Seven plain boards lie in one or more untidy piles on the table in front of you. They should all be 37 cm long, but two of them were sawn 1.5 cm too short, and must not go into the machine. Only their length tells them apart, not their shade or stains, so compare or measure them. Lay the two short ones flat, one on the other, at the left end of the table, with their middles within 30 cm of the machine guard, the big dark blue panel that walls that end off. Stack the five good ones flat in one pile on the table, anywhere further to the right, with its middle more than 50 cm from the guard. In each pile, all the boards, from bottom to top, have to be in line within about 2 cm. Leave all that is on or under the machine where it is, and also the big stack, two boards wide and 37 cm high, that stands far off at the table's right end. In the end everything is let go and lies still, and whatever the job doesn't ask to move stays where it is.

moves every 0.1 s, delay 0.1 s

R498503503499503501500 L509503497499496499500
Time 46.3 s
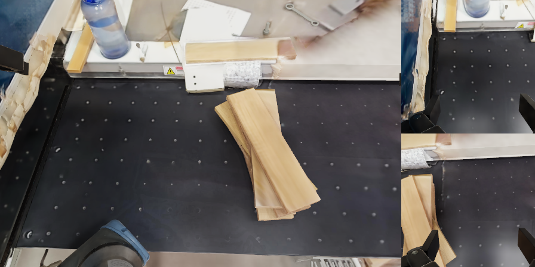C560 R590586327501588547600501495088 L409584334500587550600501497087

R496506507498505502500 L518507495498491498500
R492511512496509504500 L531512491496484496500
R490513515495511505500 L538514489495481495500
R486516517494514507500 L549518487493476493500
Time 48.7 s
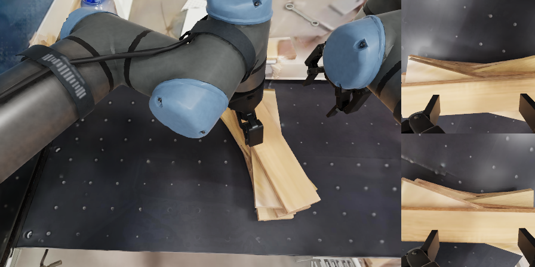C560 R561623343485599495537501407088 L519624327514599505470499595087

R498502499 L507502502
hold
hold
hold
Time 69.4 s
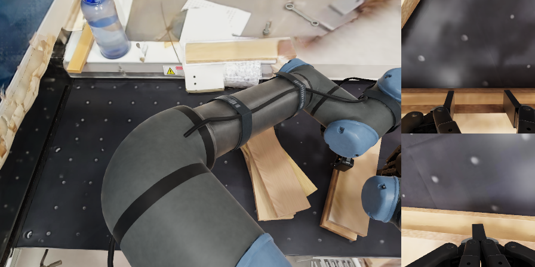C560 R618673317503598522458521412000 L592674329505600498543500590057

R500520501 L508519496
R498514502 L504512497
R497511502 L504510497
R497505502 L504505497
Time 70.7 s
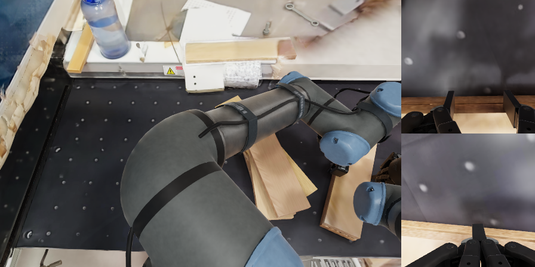C560 R619681316503598521458521412000 L593682329505600498544500590057

R512471494 L483470508
R505459498 L485457507500498499500
R486449507500494501500 L475448502500493499500
R473451512498489502500 L461448502500489499500
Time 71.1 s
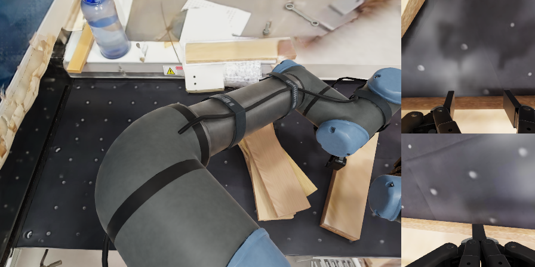C560 R622670314502598521459520411000 L588672330505600497543500590057

R457456519497484503500 L444454500500485499500
R452461520496483503500 L440459499500483498500
R445466523495481503500 L435465498500480498500
R443469524495480503500 L435467498500480498500
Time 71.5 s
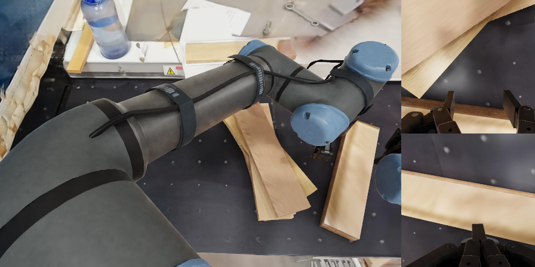C560 R607655320495598517476515404000 L568656330507600498525500597057

R440471526495479503500 L434469497500479498500
R439472526495479502500 L435469497500479498500
R439472525494480501500 L437470497500480498500
R439473524494481501500 L439472497500481498500
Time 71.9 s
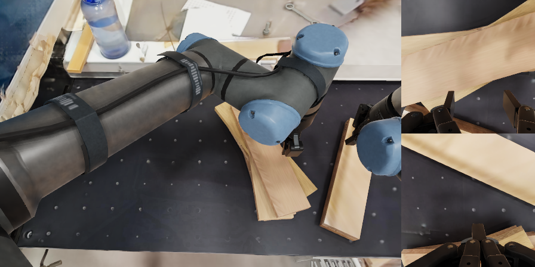C560 R585644329489599508501508400000 L544645329509600500499500600057

R446476521495483501500 L448476496500483498500
R453479519496485501500 L455478497500485499500
R465485514497489500500 L467483498500489499500
R471488512498491500500 L474487499500491499500
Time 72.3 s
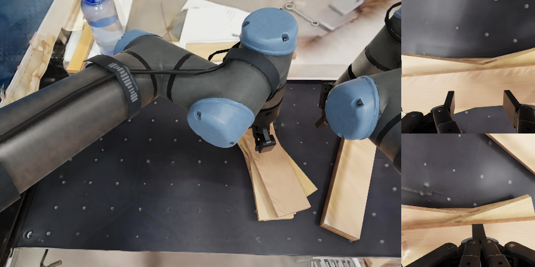C560 R566636337488599499522502402000 L526637327511599502478500598057

R485494506499495500500 L487493499501495500500
R493497503 L494496499
hold
hold
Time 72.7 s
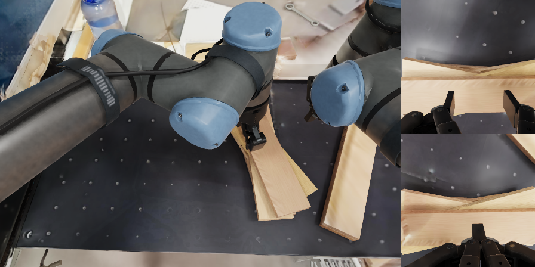C560 R561634339488599497528500404000 L521635327510599503473500596057

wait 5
R498511500 L502512501
R496523499 L504524502
R493538498 L507538502
R492543497 L508543502
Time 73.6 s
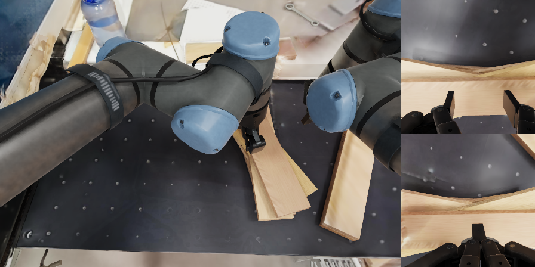C560 R560639339488599497528501404000 L522639327511599504472499596057

R492547497 L508547502499500500500
R493546497 L507546502
R495540498 L506540501
R496534498 L505535500
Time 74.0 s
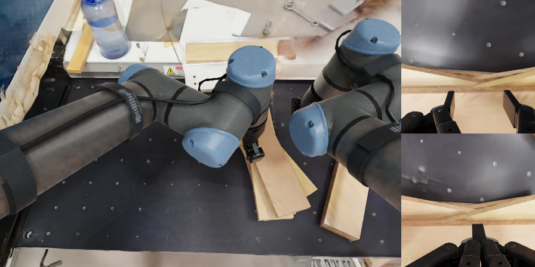C560 R557655338487599497528501404000 L524655328511599504472500596057

R498525498 L503526500
R498521498 L502521500
R500511499 L501511500
R500506499 L501506500
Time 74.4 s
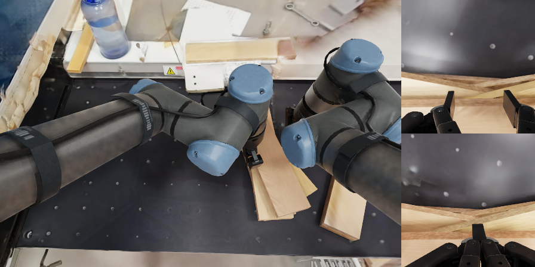C560 R556663338487599497528501404000 L525664329511599504472500596057

hold
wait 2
R501506499 L501506500
R500511499 L501511500
R498512499 L502513500
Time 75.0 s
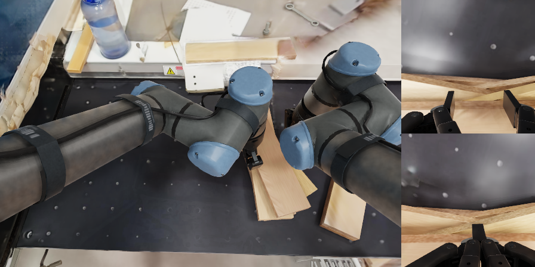C560 R556665338488599497528501404000 L525666329511599503472500596057

R497510499 L503511500
R494506498 L505505501
R493503498 L507500501
R494500498 L506498502
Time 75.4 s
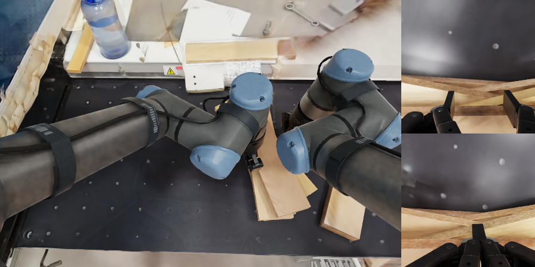C560 R555668337488599497528500404000 L527669329511599503472500596057

R497500499 L504499501
R496498498 L504497501
R496496498 L504495501
R496490498 L504489501
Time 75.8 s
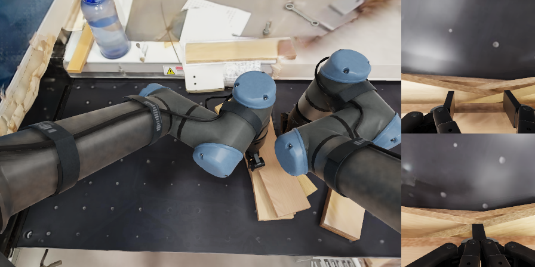C560 R554668337489599497527500404000 L527669329510599503472500596057

R496485499 L504483502
R495476500 L503474502
R495472500 L503469502
R495467500 L503464502
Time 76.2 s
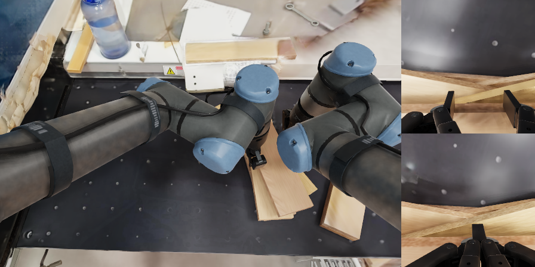C560 R554663337489599497527500404000 L527664329510600502472500596057

R496465500 L504463502
R496476500 L504474502
R496489500 L504486502
R496498499 L503496502
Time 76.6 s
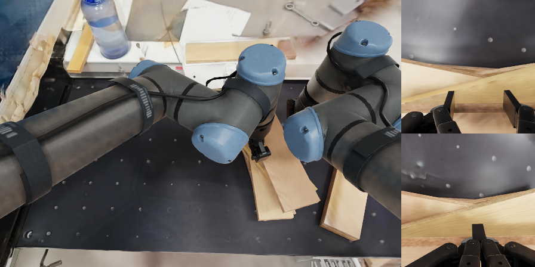C560 R554653337489599497527500404000 L527654329510600502472500596057

R496499499 L503496502
R496499499 L503496502
R496499499 L503496502
R496499499 L503496502
R496499499 L503496502
R496499499 L503496502
R496499499 L503496502
R496499499 L503496502
R496499499 L503496502
R489500499 L497498501
R483501499 L490499501
R473502499 L481500500500499499500
R469503499499499501500 L477501500
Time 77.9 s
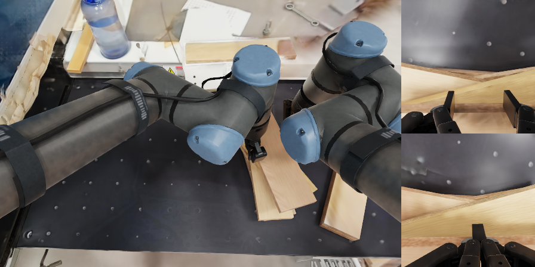C560 R551653337489599497527500404000 L524654329510600503472500596057

R462505499 L469502500
R458505499499498501500 L465503501501499499500
R451505500500498501500 L459503500
R448505499500497501500 L456504500501498499500
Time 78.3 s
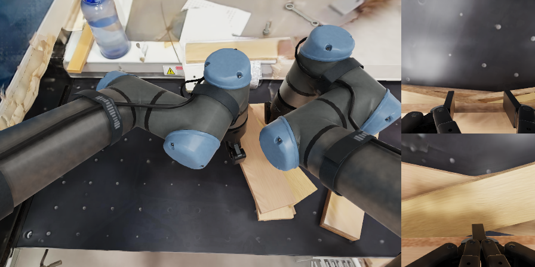C560 R539655337489599496529499404000 L512656328509600502471501596057

R444505500 L452505500
R444506500500498501500 L453505500501498498500
R444506500500498501500 L452505500
R445506499 L453505500501498499500
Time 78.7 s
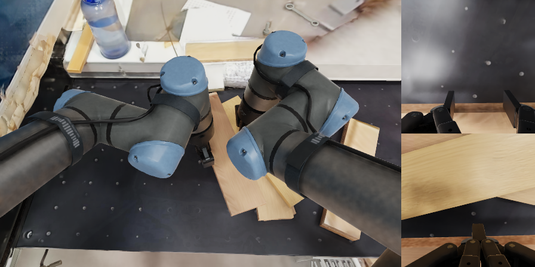C560 R520658337489599496531499405000 L494659327509600503469500595057

R445505499500497501500 L453505500
R444505499 L453506500500498499500
R444505499500497501500 L452506500501498499500
R444506499 L453506499
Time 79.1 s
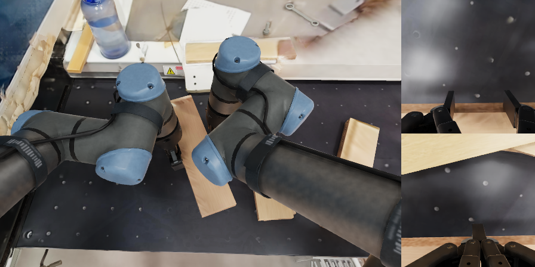C560 R502661337490599496533499406000 L475662327509600503466501594057

R444506499500497502500 L453506500501498499500
R444505499 L452506500
R443505498500497502500 L452507499500498499500
R443505497 L452507499
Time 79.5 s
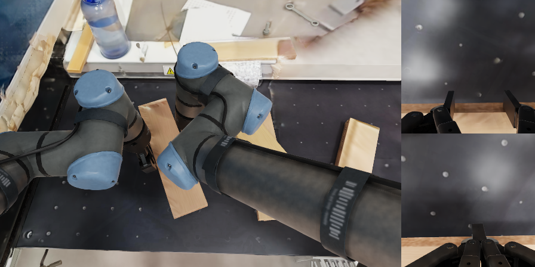C560 R483664337489599495536500407000 L457664326509600503464500593057

R444507498500498501500 L453508499501498499500
R444508498500498501500 L453509499
R445511498 L454512499501498499500
R446513498500497501500 L455515500
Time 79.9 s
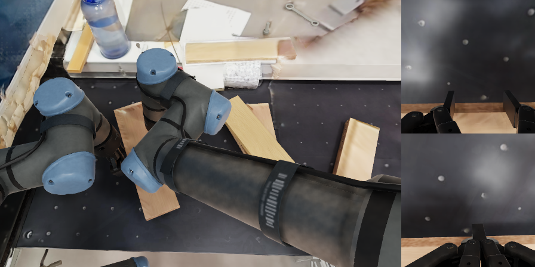C560 R464667336489599495538500407000 L438668325509600504462500592057

R451518498 L460521500500498499500
R455522497 L465525500
R467526497 L476528499
R475527497 L485529500
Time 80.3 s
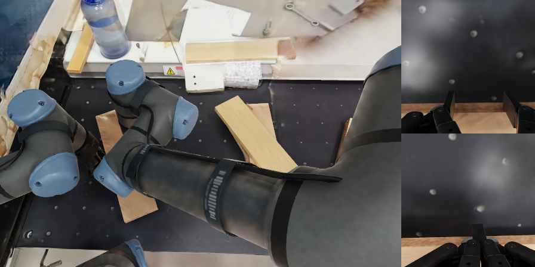C560 R449675336490599495539500408000 L423676325509600504460500592057

R486524497 L495526500
R490520497 L500523500
R493513497 L502516500
R494510497 L503513500
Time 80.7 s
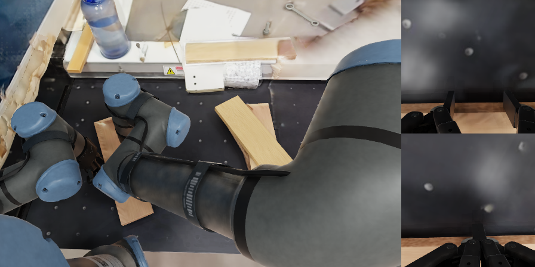C560 R446684336490599495539499408000 L420685325509600504460500592057

R494504497 L503507500
R495500497 L504504500
R495498497 L504501500
R495498497 L504500500
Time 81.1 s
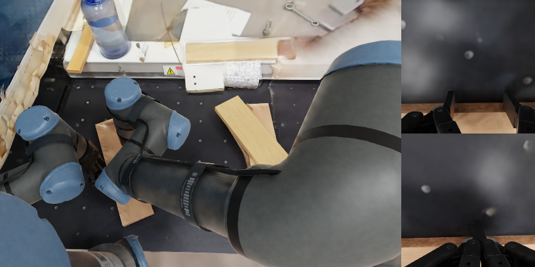C560 R446686336490599495539500408000 L420687325509600504460500592057

R495499497 L504500500
R495498497 L504500500
R495498497 L504500500
R495498497 L504500500
R504494501 L495494497
R513489506 L487488494
R517472508500499501500 L488471494501499499500
R517460506 L496459497
R530454504501498501500 L521454501500499500500
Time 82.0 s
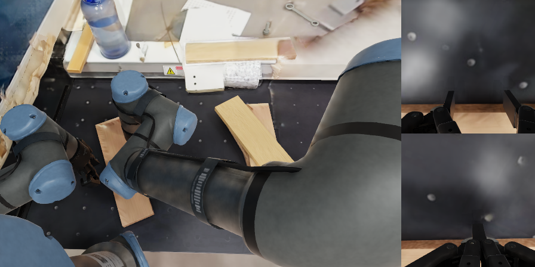C560 R450681338489599495540500408000 L417681323510599504460501591057

R546458506503498501500 L540459502500499501500
R564469507504497501500 L561470504500498501500
R570476508504498501500 L568477504500497501500
R574484508504497501500 L574485505499497501500
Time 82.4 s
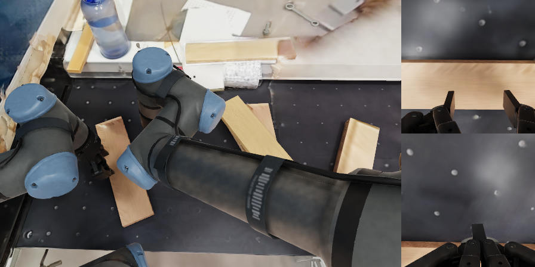C560 R467667340488599498543503410000 L433667324510599504458500591057

R574486508504498501500 L575487505
R573489507504497501500 L575489505500497501500
R574489508504498501500 L575489506
R573489508505497501500 L575490506500497501500
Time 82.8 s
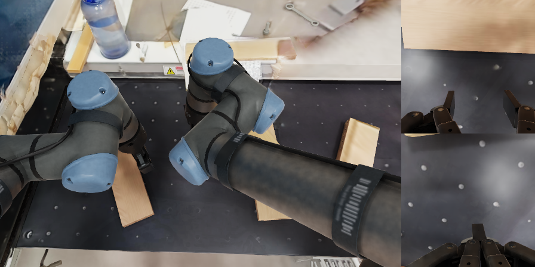C560 R494662343487599502545508411000 L460662325508600504455500589057

R573489508505497501500 L575490506499498501500
R574489507505497501500 L576490505499497501500
R574489507504497501500 L575490505499497501500
R573492506504498502500 L575493506500497501500
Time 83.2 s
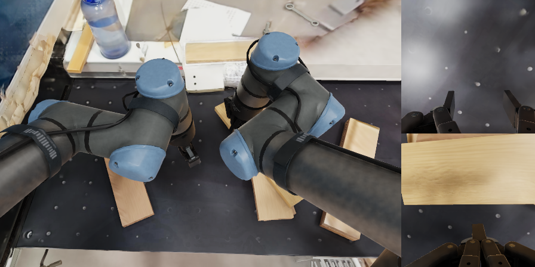C560 R521658346485599508549514414000 L488659328507600503452501588057

R572495506504497502500 L575496506
R563504505504498501500 L569505506500498501500
R556511504503498501500 L564512506
R534523501 L544523505499498501500
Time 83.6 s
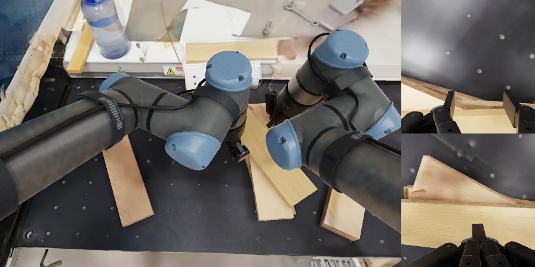C560 R546657349483598512551519416000 L515658330506600503449500586057

R521530499501499501500 L531529505
R504529497 L513529504
R501524497 L508524503
R498512498 L501513501
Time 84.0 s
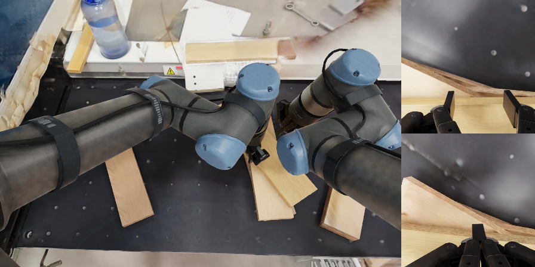C560 R553667349482597513552521417000 L525668332506600503448500585057

R499506499 L500506500
hold
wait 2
R500504500 L499505500
R499508499 L500510500
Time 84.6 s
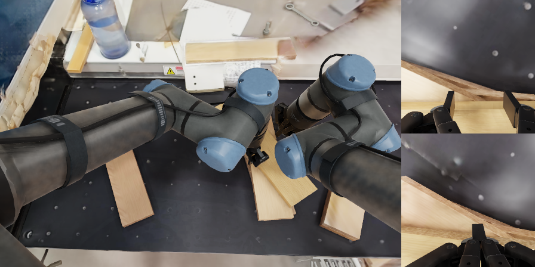C560 R553669348482597513552521417000 L525670332505600503448500585057

R498510499 L501512501
R497509498 L502510502
R496506498 L504504503
R494503497 L506499504
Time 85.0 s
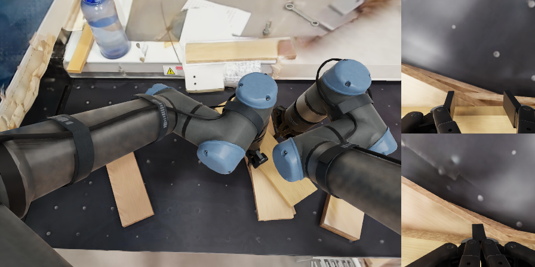C560 R552672348482597513552521417000 L526674332505600503448500585057

R495501497 L506497503
R497500498 L504498502
R497498498 L504496502
R496496498 L504494502
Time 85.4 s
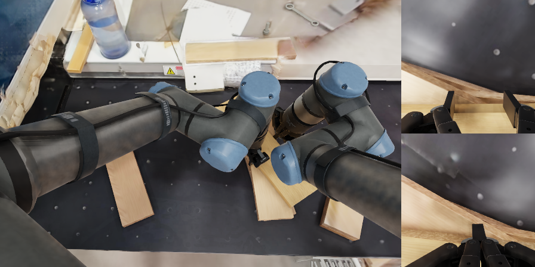C560 R551673347483598514551521417000 L526674333505600502448501585057

R496490498 L504488502
R496485499 L504483503
R496477499 L504474504
R496472499 L504469503
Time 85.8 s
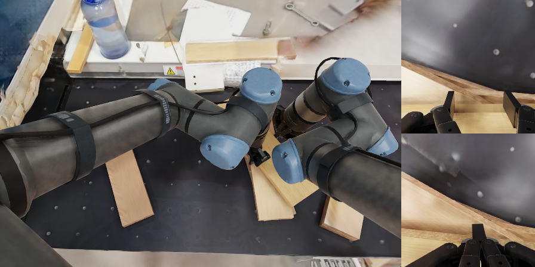C560 R551669347483598513551520417000 L526671332504600502448501585057

R496467499 L504463503
R496466499 L504462503
R496477499 L504473503
R496490499 L504486503
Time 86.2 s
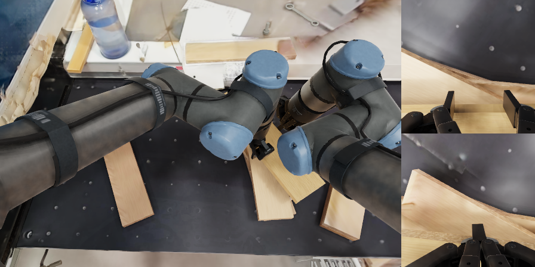C560 R551658347483598514551520417000 L526660332504600502448501585057

R496499499 L504495503
R496499499 L504495503
R496499499 L504495503
R496499499 L504495503
R496499499 L504495503
R496499499 L504495503
R496499499 L504495503
R496499499 L504495503
R496499499 L504495503
R496499499 L504495503
R502500496500502501500 L509496502502502498500
R508500494500504501500 L514496502502504498500
R518500491500507501500 L521496501501508498500
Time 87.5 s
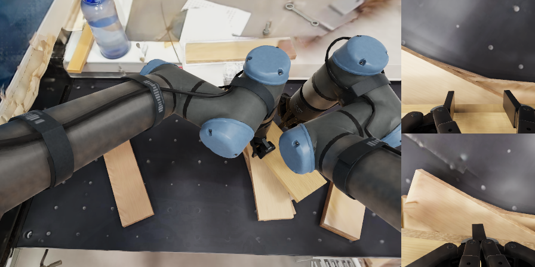C560 R552657347483598514550521416000 L527659332504600502449500586057

R522500490499508501500 L525497501501510499500
R528500486499511501500 L530498500501512499500
R531501484499513500500 L533499499501513499500
R536500482500515501500 L538498499500516499500
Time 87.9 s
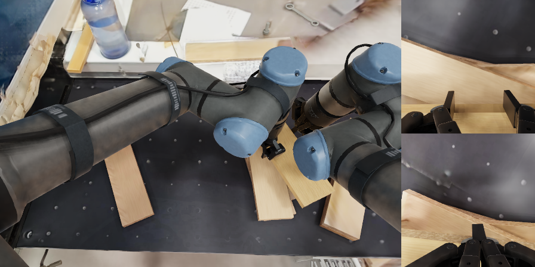C560 R561657343485598516540521410000 L535659332505600502460500592057

R539501481500516501500 L541499499500517498500
R541501480500517501500 L544499499501518498500
R540501480500518501500 L545499498501517498500
R540501480500518501500 L546499498501518499500
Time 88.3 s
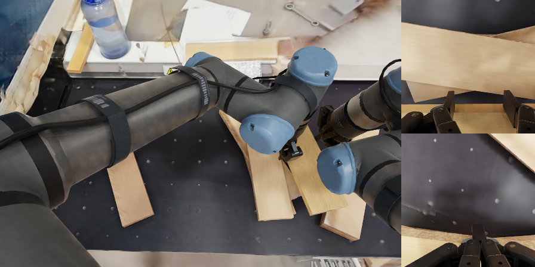C560 R576658337489598519520521404000 L548659331505600500480501598057

R539501480500517501500 L546499498500518499500
R538501480500517501500 L546499497500518499500
R538501480500517501500 L547499496500518499500
R538502480500517501500 L548500496500518498500
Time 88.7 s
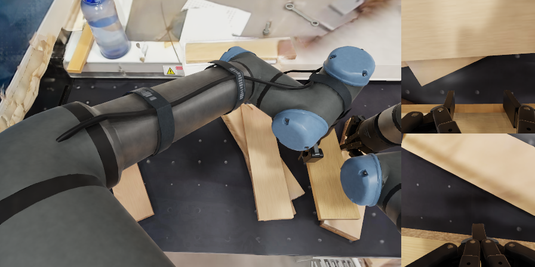C560 R592658330493597521498521402000 L563660330505600499503501600057

R538503481500517501500 L548501496500518498500
R537506481500517501500 L548505495500518498500
R537509481500517501500 L549507495500518499500
R533515483500516501500 L546514495500516499500
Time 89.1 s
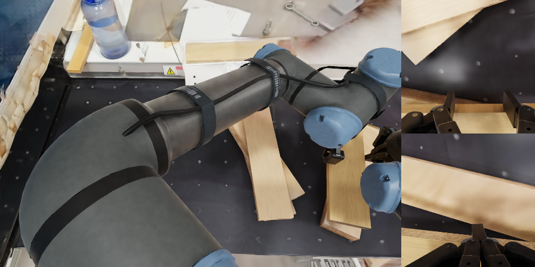C560 R607660322498598522476521405000 L579662330505600498525501597057

R531520485500515501500 L544518495500515499500
R520526489500511501500 L532524495500511498500
R513528493500507501500 L524527495500508499500
R504525497 L513524496500504499500
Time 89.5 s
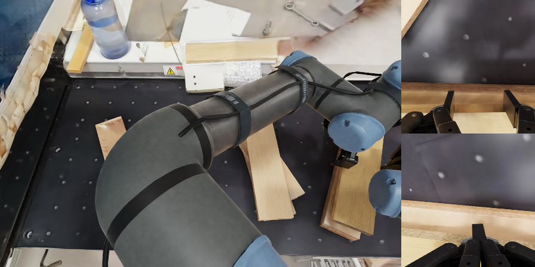C560 R618668317502598522460521411000 L592669329505600497541501591057

R501521499 L509520496
R498514501 L505512497
R497512501 L504511496
R497505501 L504505497
